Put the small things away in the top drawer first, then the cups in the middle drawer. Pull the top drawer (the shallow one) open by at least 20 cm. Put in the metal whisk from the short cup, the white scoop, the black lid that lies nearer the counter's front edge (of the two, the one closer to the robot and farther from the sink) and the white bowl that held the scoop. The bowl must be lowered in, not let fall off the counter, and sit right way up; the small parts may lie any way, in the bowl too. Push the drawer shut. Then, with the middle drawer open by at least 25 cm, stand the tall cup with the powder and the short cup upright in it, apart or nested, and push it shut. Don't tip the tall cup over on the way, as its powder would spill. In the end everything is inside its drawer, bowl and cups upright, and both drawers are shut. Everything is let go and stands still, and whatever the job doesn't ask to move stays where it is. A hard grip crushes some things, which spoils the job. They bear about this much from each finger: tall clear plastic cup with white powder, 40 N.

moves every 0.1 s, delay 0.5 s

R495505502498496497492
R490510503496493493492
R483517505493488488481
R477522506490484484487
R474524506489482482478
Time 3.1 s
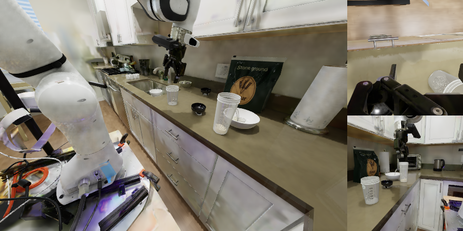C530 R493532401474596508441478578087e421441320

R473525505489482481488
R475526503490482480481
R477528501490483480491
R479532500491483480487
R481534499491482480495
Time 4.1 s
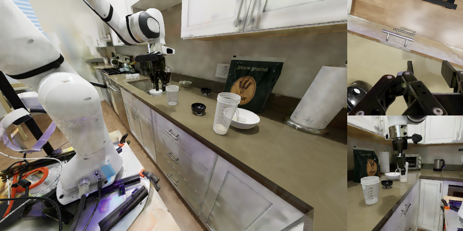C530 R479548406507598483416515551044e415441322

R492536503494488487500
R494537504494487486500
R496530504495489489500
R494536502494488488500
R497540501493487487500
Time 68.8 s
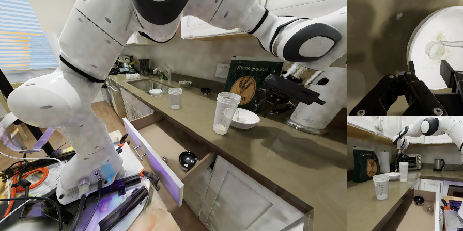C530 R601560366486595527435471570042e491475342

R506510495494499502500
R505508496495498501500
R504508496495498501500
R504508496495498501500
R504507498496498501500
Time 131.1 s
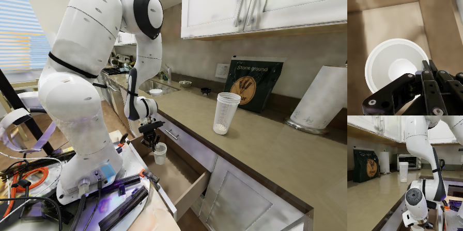C530 R469638375528585455414501449004e465471376

R499548504503500500496
R497536505503500501496
R496533505503500501496
R495529506503500501496
R496527507504500500496
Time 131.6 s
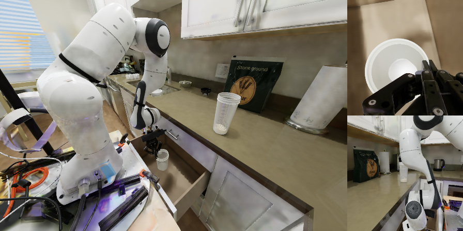C530 R472653374530584455414503449004e470485384

R495522506503501500496
R494520506503501500496
R494517506503501501496
R494516506503500501495
R494515505503500501495
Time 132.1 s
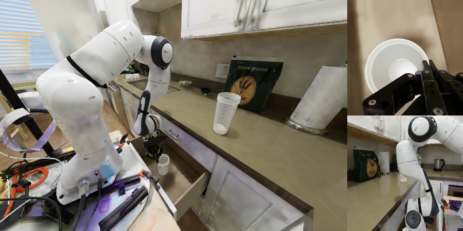C530 R473665373530584455414503448004e473497388

R494515505503500501495
R494515505503500501496
R493513505503500501495
R493510505504501501532
R493507505504501501533
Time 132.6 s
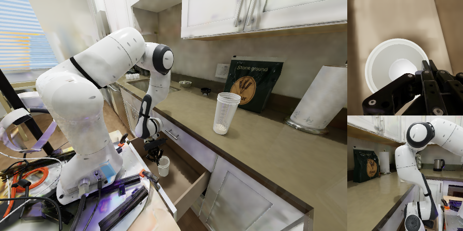C530 R474670373530584455414503449004e473503390

R494505505503501500531
R494504505503500501521
R493504505503500501512
R493503503
R495502502
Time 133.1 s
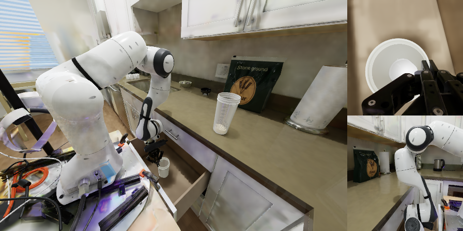C530 R474674373530584455414503448011e474506391

R497501501
hold
hold
hold
hold
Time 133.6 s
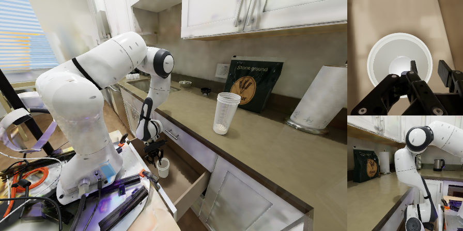C530 R472674374529585457414504449037e474506391

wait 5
R499484501
R497468501
R498445503
R499425504501499499500
R500410505501498499500
R501426500
R502423498500497500500
R502420497499497500500
